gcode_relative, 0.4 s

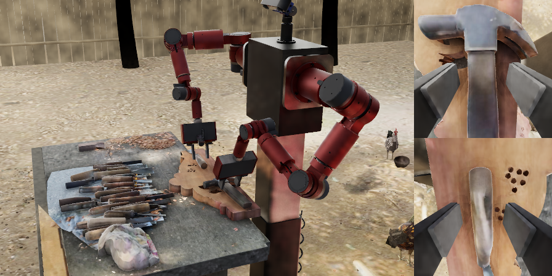R 253 -244 73, 4 33 -94, 99 -13 -1, 50. L 241 51 71, 3 -43 -90, -100 -6 0, 56. Camera 910 1612 876, -33 -88 -34, -94 35 0

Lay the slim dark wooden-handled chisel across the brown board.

T1 G91 G1 X7.0 Y-0.6 Z22.3 A-2.0 B0.6 C-2.4 S50.0
T2 G91 G1 X0.3 Y7.0 Z21.9 A0.0 B0.0 C0.0 S55.4
